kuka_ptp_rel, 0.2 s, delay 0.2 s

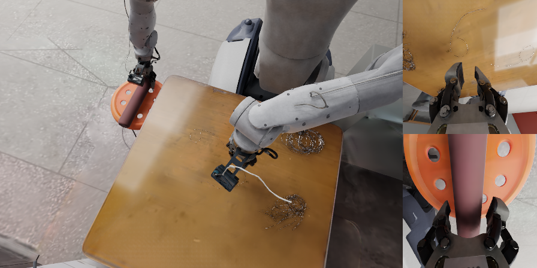R joints -67 -37 -46 -43 29 -15 -29, 132 -546 -220, 40 0 -92, -1 -100 0, 84. L joints 28 -90 -4 -57 14 34 -69, 442 -26 68, 7 -3 -100, -35 -94 0, 24. Camera 698 -52 816, -37 -13 -92, -34 94 0

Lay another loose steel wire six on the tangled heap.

R: PTP_REL {A1 0.29, A2 0.24, A3 -0.04, A4 -0.36, A5 -0.09, A6 0.12, A7 0.04}
R: GRIP(97.6)
L: PTP_REL {A1 0.93, A2 -3.61, A3 0.01, A4 7.53, A5 0.01, A6 -3.60, A7 1.88}
L: GRIP(24.2)
